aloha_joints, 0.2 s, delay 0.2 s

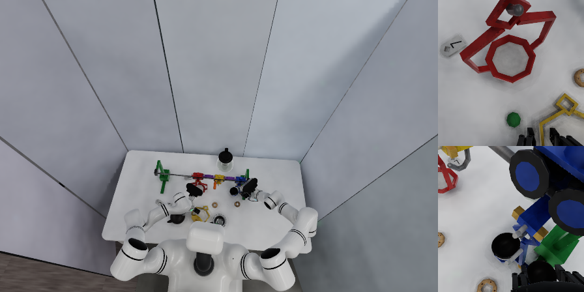R joints 40 82 -151 -69 63 21 -2, 455 -200 67, 48 28 -83, 69 -70 16, 44. L joints -37 -110 128 79 148 72 -206, 334 97 27, 21 -11 -97, -48 -88 0, 22. Camera -103 -35 1409, 54 1 -84, 6 -100 3
[-0.638, -1.926, 2.235, 1.386, 2.574, 1.261, -3.590, 0.38, 0.706, 1.425, -2.632, -1.203, 1.099, 0.358, -0.032, 0.75]

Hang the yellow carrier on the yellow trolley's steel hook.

[-0.640, -1.938, 2.241, 1.347, 2.577, 1.232, -3.578, 0.00, 0.705, 1.433, -2.645, -1.183, 1.119, 0.343, -0.055, 0.00]
